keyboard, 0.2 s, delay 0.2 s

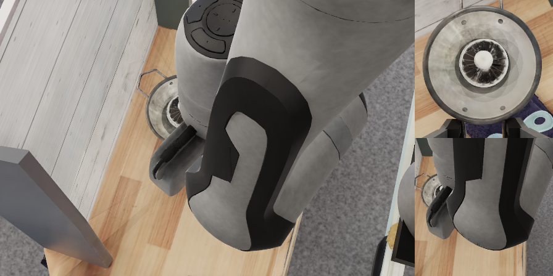R 14 742 258, 0 100 0, 67 0 74, 37. Camera 804, 0 94 33, 100 0 0

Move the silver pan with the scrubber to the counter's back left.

> s24 q7 x6
